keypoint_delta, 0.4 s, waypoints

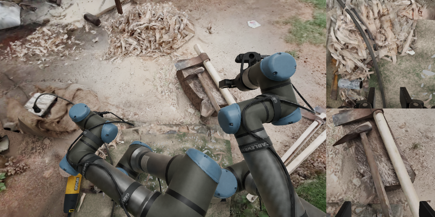R 299 606 457, 0 88 47, 100 0 0, 88. L -330 870 290, 1 100 -4, 97 0 24, 37. Camera 1035, -1 87 50, 100 2 0

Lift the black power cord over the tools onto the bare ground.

L484508486505500499496499497
